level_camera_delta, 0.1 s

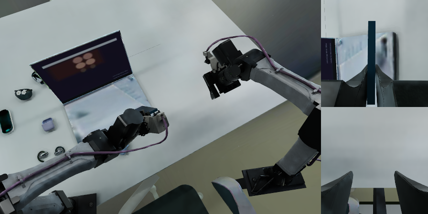R 241 724 389, -13 96 25, 88 0 47, 66. L -73 697 275, 43 59 68, 35 59 -73, 9. Camera 835, 0 91 41, 100 0 0

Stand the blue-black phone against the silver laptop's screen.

R500500500500500500501 L471472514490504485491
